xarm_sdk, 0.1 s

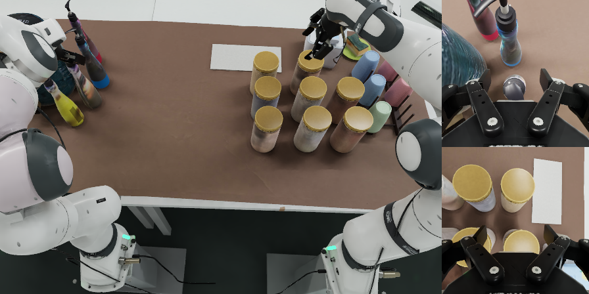R 580 -221 261, 11 42 -90, 99 4 13, 88. L 520 533 227, 49 -11 -87, -23 -97 0, 72. Camera -196 18 1077, 44 2 -90, 5 -100 0
right.set_servo_cartesian([580.5, -220.8, 261.2, 171.7, -24.2, 95.5])
right.set_gripper_position(850)
left.set_servo_cartesian([520.3, 532.8, 226.6, -180.0, -29.9, -13.2])
left.set_gripper_position(697)

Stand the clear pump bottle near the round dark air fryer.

left.set_servo_cartesian([511.0, 535.1, 241.2, -179.9, -29.9, -13.4])
left.set_gripper_position(696)
